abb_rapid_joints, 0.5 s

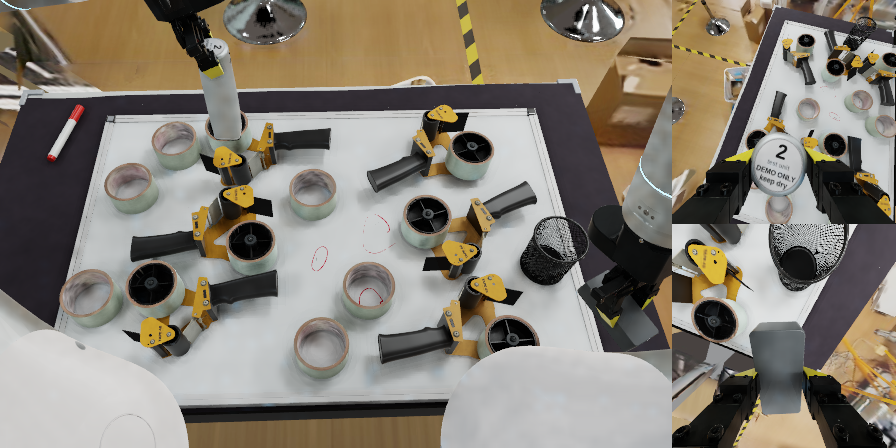R joints -136 94 -46 125 -67 40 66, 446 -429 154, -21 -9 -97, 42 -91 -1, 45. L joints 144 66 9 105 25 43 -22, 806 152 310, 7 -22 -97, -96 -28 0, 50. Camera 156 -15 894, 51 -1 -86, -2 -100 0
T_ROB_R: MoveAbsJ [-136.3,94.4,-45.8,124.6,-67.1,40.4,65.9], vmax, fine, tool0;
T_ROB_R: g_MoveTo 45.2;
T_ROB_L: MoveAbsJ [144.5,65.9,9.1,104.7,24.8,42.8,-22.4], vmax, fine, tool0;
T_ROB_L: g_MoveTo 50.0;

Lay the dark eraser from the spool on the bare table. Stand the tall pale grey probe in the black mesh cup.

T_ROB_R: MoveAbsJ [-126.1,87.7,-54.9,108.6,-60.4,41.2,76.5], vmax, fine, tool0;
T_ROB_R: g_MoveTo 25.8;
T_ROB_L: MoveAbsJ [145.6,62.8,-6.3,109.1,31.7,39.3,-27.0], vmax, fine, tool0;
T_ROB_L: g_MoveTo 30.2;
